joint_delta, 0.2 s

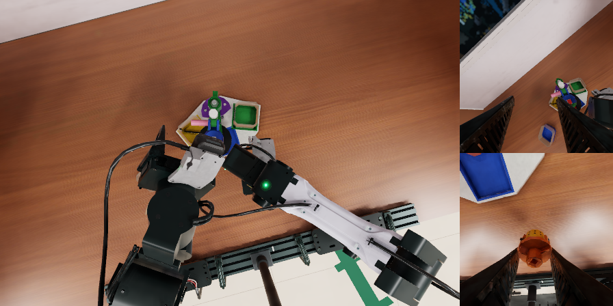R joints 42 97 66 -60 -2 52, 213 -48 82, -1 0 -100, -18 -98 0, 45. L joints -34 74 88 -47 -17 21, 328 87 374, 83 -21 -52, -47 -76 -45, 65. Camera 263 22 888, 4 -1 -100, -26 -97 0

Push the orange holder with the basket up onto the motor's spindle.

R376502549462514342490 L384424433504411380501
